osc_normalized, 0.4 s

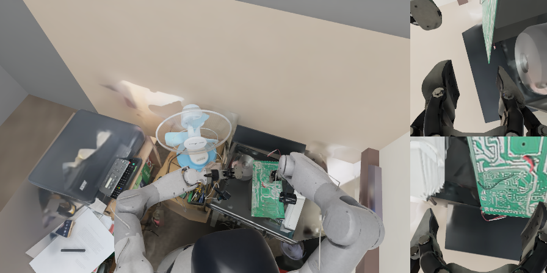R 452 -297 214, 11 -13 -99, 13 98 -12, 109. L 481 -99 174, 20 -96 -17, 17 20 -96, 49. Camera 66 57 1293, 48 2 -88, 7 -100 2

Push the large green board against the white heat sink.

[0.273, 0.408, -0.203, -0.135, -0.096, 0.144, -0.75, -0.194, 0.328, 0.172, 0.000, -0.003, 0.271, 0.21]
